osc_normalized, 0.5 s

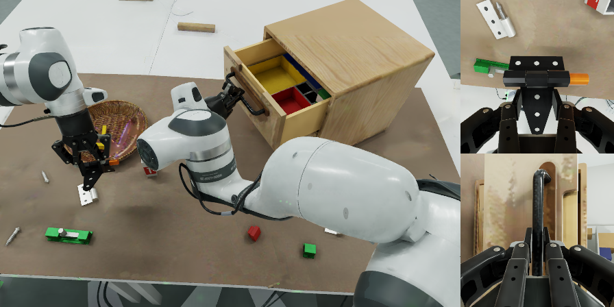R 603 3 274, 82 -49 -30, 18 -28 94, 13. L 405 374 182, -42 -11 -90, 20 -98 2, 43. Camera -2 -3 862, 57 3 -82, 5 -100 0

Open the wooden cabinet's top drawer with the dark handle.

[-0.202, 0.341, -0.005, -0.004, -0.002, -0.003, 1.00, 0.000, 0.000, 0.000, 0.000, 0.000, 0.000, 0.25]
